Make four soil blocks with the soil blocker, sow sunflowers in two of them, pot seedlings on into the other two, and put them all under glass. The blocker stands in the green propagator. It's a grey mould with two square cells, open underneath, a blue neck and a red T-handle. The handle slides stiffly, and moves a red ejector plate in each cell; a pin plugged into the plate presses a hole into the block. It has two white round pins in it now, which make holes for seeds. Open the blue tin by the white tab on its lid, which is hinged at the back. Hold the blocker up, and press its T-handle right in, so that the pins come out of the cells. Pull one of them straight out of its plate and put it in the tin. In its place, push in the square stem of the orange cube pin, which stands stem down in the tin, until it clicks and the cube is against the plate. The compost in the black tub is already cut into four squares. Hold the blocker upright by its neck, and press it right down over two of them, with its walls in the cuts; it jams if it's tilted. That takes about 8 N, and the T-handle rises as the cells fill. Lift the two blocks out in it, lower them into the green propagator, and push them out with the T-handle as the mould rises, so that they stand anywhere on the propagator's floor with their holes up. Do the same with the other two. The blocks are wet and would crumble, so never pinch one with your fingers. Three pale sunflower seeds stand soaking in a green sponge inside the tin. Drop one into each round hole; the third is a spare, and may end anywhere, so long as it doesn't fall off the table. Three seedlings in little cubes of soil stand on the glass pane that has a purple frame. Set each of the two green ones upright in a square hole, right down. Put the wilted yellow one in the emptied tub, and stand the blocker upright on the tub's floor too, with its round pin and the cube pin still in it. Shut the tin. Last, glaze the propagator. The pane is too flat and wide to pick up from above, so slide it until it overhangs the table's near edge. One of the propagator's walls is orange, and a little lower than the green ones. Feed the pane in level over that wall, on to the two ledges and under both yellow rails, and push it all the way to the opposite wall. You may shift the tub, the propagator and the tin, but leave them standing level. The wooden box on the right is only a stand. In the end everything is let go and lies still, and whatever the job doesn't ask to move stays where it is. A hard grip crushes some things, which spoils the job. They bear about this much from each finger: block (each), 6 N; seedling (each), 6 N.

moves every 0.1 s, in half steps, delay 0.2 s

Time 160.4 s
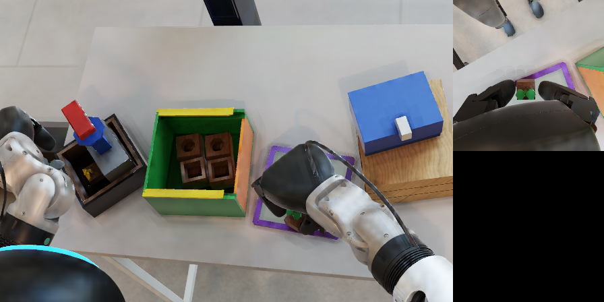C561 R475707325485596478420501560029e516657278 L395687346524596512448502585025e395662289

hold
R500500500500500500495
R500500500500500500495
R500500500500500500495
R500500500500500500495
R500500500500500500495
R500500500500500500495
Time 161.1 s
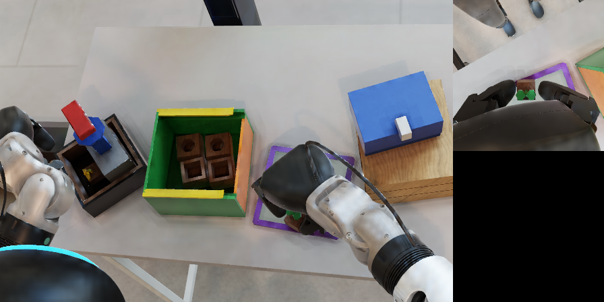C561 R475707325485596478420501560028e516657278 L394687346523596512448502585025e395662289

R500500500500500500495
R500500500500500500495
R500500500500500500495
hold
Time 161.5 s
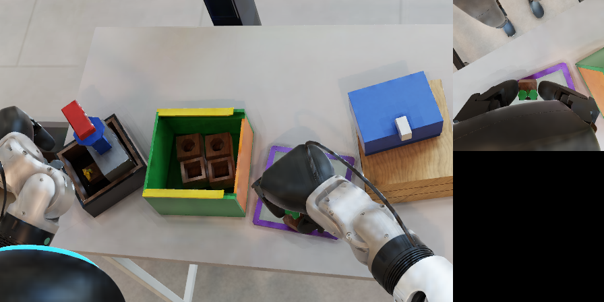C561 R475707325485596478420501560023e516657278 L394687346523596512448502585025e395662289

hold
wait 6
R500474500
R500448500
R487430512500512502500
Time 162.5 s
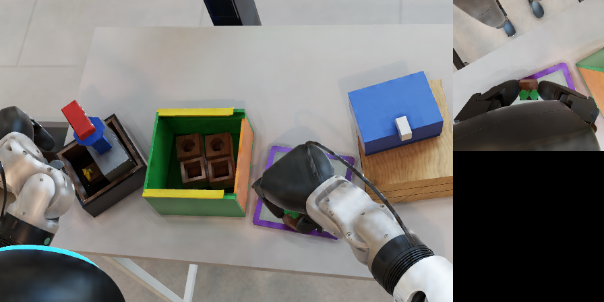C561 R475706324485596478420501560021e516656278 L394687346524596512448502585025e395662289

R477426523498526502500
R472440534498538502500
R471454536498546502500
R473464540498550502500
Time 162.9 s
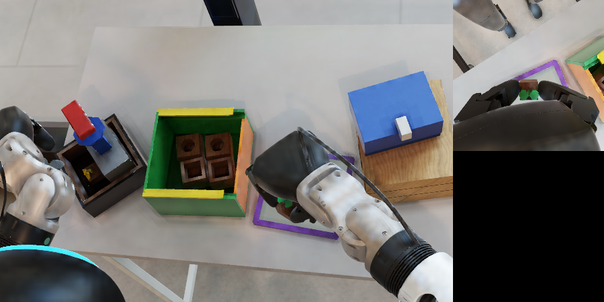C561 R473697326485596479425503566021e518655278 L394687346524596512448502585026e395662289

R475468542500550500500
R478468543500550498500
R482470543500550498500
R487480526500532498500
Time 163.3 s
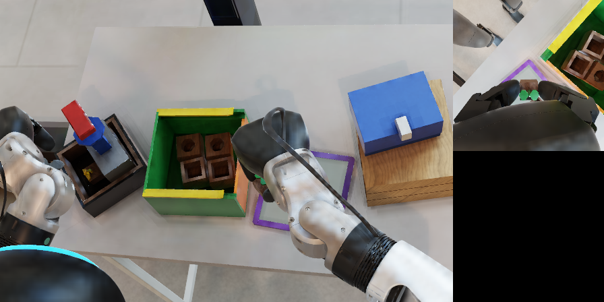C561 R467691332477596481446503584021e512657283 L394687346524596512448502585026e395662289

R493484523499530496500
R493484525499530496500
R485482526502530498500
R498490518502522498500
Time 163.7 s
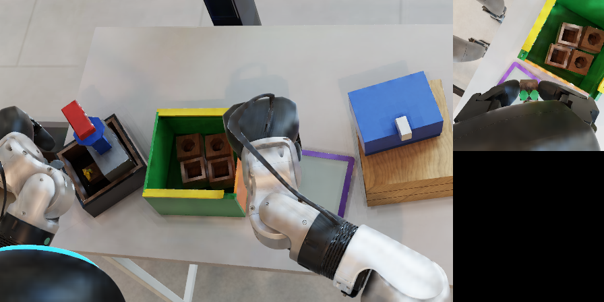C561 R464687336474596485464505593021e505657288 L394687346524596512448502585026e395662289

R491486521500528498500
R482476531500536498500
R485480526500528498500
R500494514499516496500
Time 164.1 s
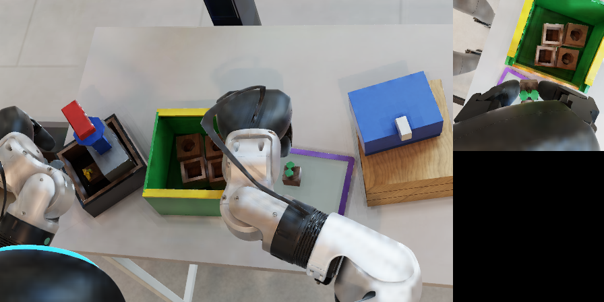C561 R461685340472595488479506598021e499656292 L394687346524596512448502585026e395662289

R509500505501506496500
R501496504
R499494504
R499494504
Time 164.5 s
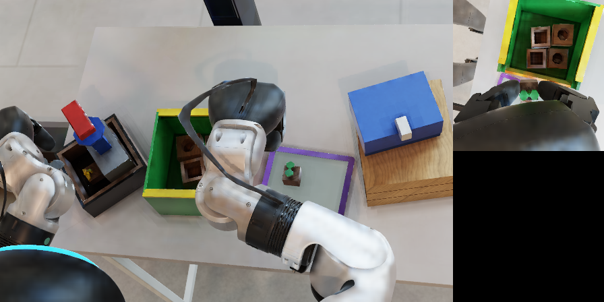C561 R461684342472595490489507599021e494655294 L394687346524596512448502585026e395662289

R498494502
R498496502
hold
hold
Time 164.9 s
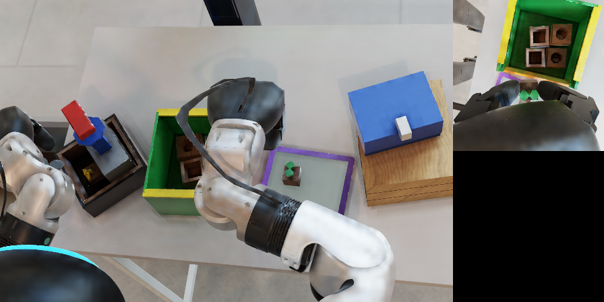C561 R460683342473596491489506599021e494655294 L394687346524596512448502585026e395662289

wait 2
R470502502
R440504504
R424508506
R457508508
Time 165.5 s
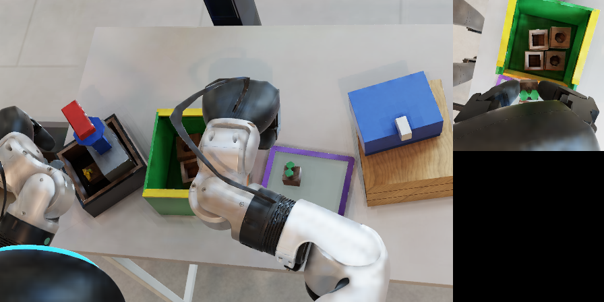C561 R457683342473596491488506599021e491654295 L394687346524596512448502585026e395662289

R459518508
R454522506
R446524503
R475530505
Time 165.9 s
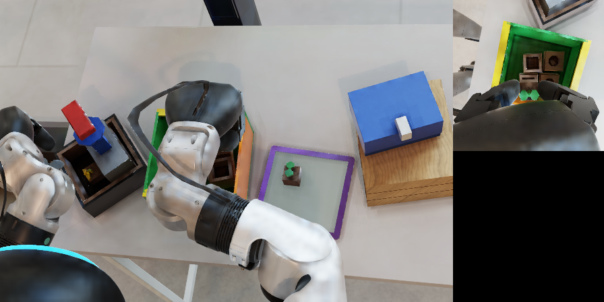C561 R446684343473596492488505599021e480654295 L394687346524596512448502585026e395662289

R492538503
R496538501
R498528498
R500524498
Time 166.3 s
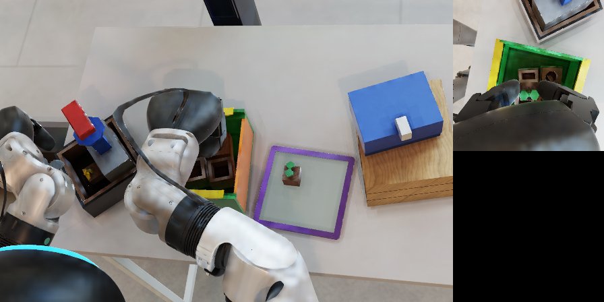C561 R441689345473596493490505599021e473654294 L394687346524596512448502585026e395662289

R499522496
R497524494
R495524495
R495524495
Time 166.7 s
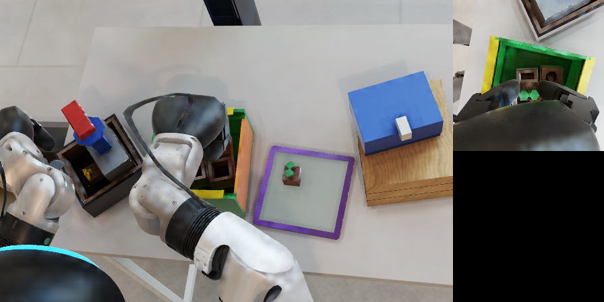C561 R441692345473596493490505599021e472655293 L394687346524596512448502585026e395662289

R497524494
R497518494
R495512495
R495508495
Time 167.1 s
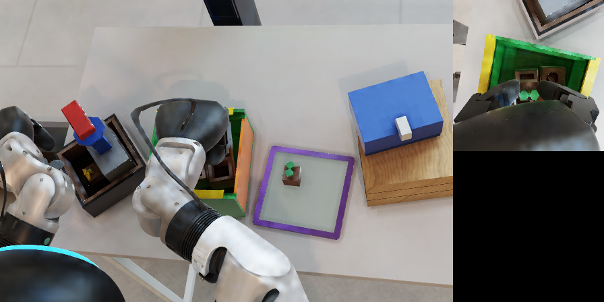C561 R441695345473596493490505599021e471655292 L394687346524596512448502585026e395662289

R495506493
R495504495
R495504495
R497504494
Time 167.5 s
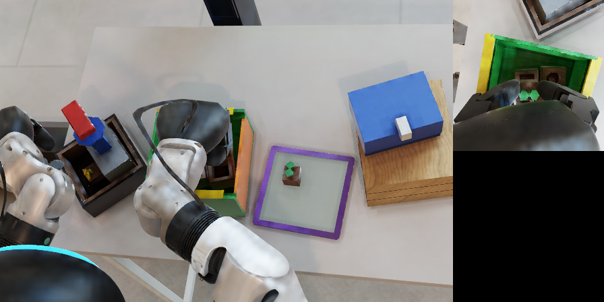C561 R441696345473596493490505599020e470656292 L394687346524596512448502585026e395662289

R497502496
hold
hold
hold
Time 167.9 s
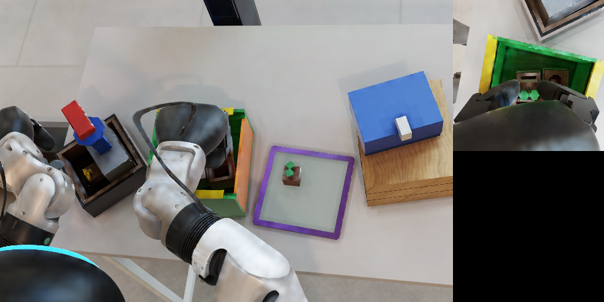C561 R441696344473596492489505599020e471656292 L394687346524596512448502585026e395662289

R500506500
R500512500
R502516500
R502518498
R500518498
R500518498
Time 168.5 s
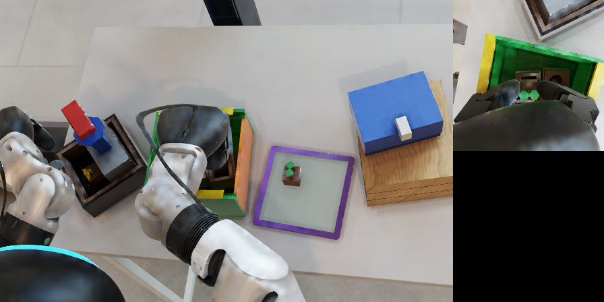C561 R441698344473596492489505599020e470656291 L394687346524596512448502585026e395662289

R500512500
R500508500
R500504498
hold
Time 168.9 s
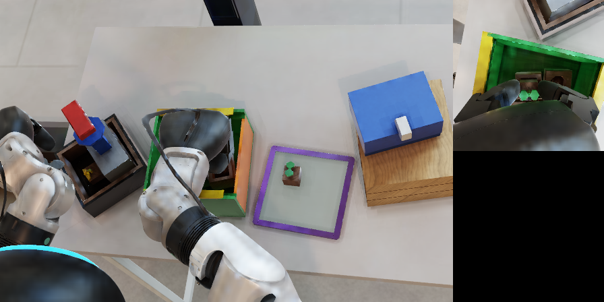C561 R441700344473596492489505599020e469656291 L394687346524596512448502585026e395662289

hold
hold
R500500500500500500515
R500500500500500500515
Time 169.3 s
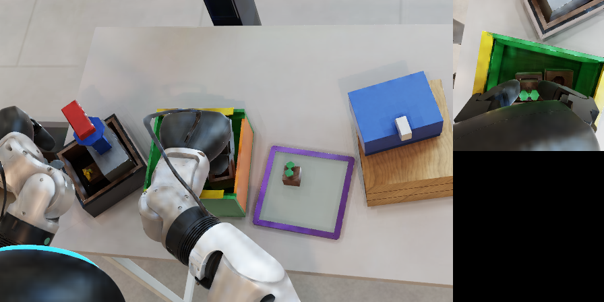C561 R441701344473596492490506599020e469656291 L394687346524596512448502585026e395662289

R500500500500500500510
R500500500500500500508
R500500500500500500506
R500500500500500500506
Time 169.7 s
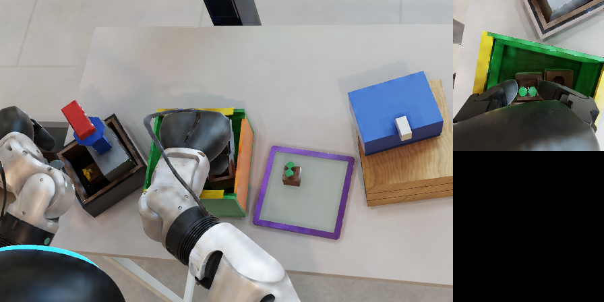C561 R441701344473596492490506599025e469656291 L394687346524596512448502585026e395662289

R500500500500500500505
R500500500500500500505
R500500500500500500505
R500500500500500500505
R500500500500500500505
R500490500500500500505
R500480500500500500505
R500464500500500500505
R500452500
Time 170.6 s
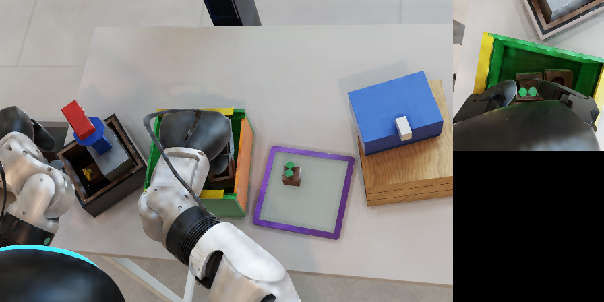C561 R441700344473596491490506599026e470656291 L394687346524596512448502585026e395662289

R512440502502502500500
R525436503502506500500
R544458500502512502500
R566484499502518500500
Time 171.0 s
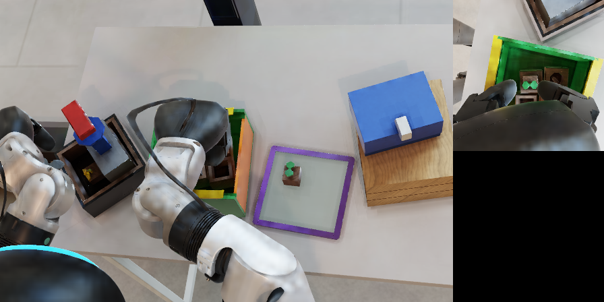C561 R442692344473596491490506599027e474656293 L394687346524596512448502585026e395662289

R568496499502518502500
R576500498504520499500
R576502494504518501500
R574502492504518501500
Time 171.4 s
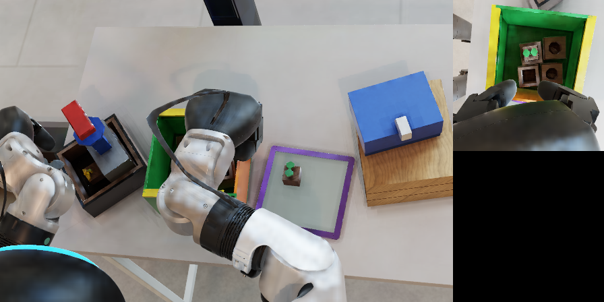C561 R452690344473596494499506600027e482657294 L394687346524596512448502585026e395662289

R571502490504518499500
R563500491506518499500
R553500491506514499500
R546498494506512501500
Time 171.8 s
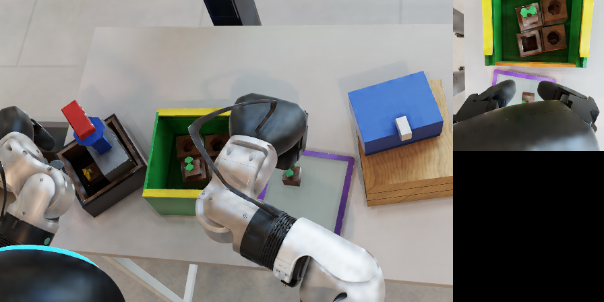C561 R466691342473596498509505599027e491659291 L394687346524596512448502585026e395662289

R536496499506510501500e516516482
R522502501504508501500e504520481
R517506506504506499500
R515510506
